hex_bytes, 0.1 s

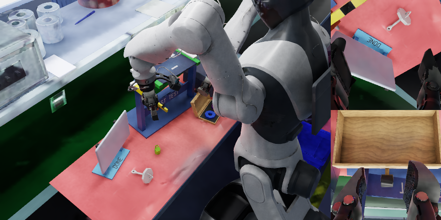R 197 1016 1189, -22 97 13, -50 1 -86, 45. L -46 821 843, 15 99 -5, 24 -9 -97, 80. Camera 1140, 0 69 72, 100 0 0

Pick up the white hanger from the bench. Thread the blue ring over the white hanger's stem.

85180181F7FB85D8148FE7FB81580A80180B7BC55D
